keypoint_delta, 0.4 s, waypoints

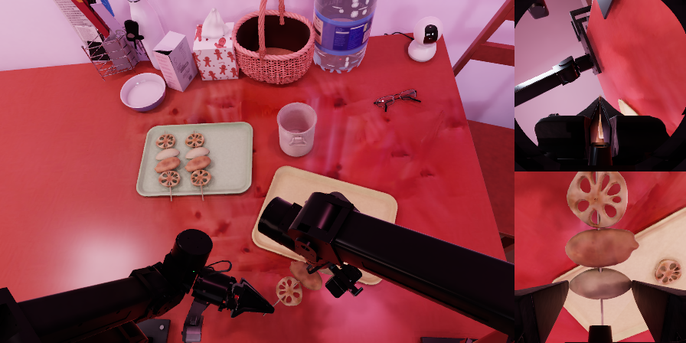R 63 659 169, 11 99 10, -62 -1 79, 68. L -40 680 88, 90 31 -31, -18 91 38, 1. Camera 778, -8 87 49, 100 9 0

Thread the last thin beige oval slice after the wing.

R501500500505500490492501508 L500501500501495499499504502
